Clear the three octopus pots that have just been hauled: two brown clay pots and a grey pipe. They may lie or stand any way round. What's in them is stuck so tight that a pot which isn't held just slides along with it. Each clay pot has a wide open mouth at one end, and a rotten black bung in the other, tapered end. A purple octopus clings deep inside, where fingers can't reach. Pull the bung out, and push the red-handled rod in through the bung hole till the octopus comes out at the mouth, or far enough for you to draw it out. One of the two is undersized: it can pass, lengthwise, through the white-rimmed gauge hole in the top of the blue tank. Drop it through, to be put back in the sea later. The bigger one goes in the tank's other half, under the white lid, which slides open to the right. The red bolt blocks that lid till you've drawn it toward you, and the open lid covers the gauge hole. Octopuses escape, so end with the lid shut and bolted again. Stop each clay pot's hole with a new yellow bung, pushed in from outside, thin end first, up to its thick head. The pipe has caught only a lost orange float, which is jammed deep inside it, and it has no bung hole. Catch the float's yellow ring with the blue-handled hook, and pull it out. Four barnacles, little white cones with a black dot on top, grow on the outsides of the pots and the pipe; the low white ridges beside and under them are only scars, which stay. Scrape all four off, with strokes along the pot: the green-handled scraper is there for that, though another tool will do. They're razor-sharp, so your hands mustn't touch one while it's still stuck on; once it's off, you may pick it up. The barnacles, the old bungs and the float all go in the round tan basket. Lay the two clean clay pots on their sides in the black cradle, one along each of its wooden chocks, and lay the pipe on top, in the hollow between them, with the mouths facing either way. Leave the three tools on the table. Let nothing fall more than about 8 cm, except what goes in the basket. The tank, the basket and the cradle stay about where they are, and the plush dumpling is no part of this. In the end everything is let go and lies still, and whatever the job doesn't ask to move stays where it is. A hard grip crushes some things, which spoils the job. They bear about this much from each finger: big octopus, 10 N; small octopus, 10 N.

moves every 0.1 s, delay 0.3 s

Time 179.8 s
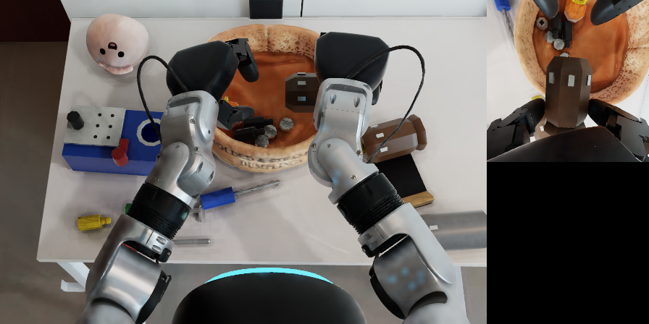C566 R524684357491599511495489599048e541661291 L498686357552585509515480597035e465666290

L500499500500500500505
L490493500
L479487500
L470488492501498502496
L469491483501497503500
L474493482502497503500
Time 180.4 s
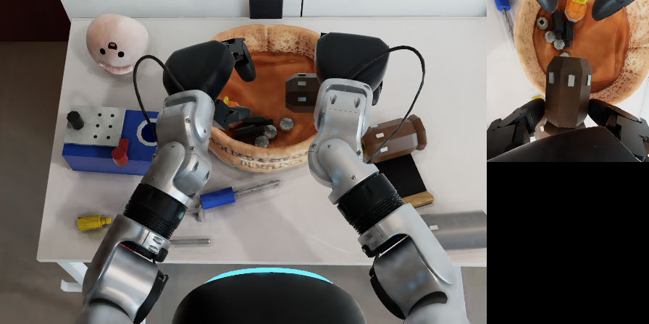C566 R524684357491599511495489599048e541661291 L495685357552585509515480597036e463666290

L475496479503497503500
L476501474502498503500
L473504470502497503500
L483499482503498502500
L484501481503498502500
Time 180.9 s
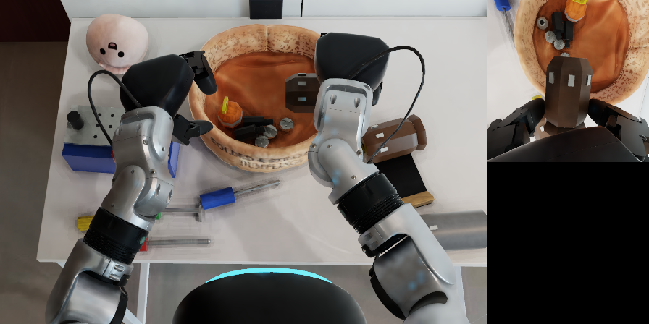C566 R524684357491599511495489599048e541661291 L483684349549586511512481597036e453670283

L481506477502498503500
L475510469502497503500
L484503482503498502500
L484503482503498502500
L481507478503497503500
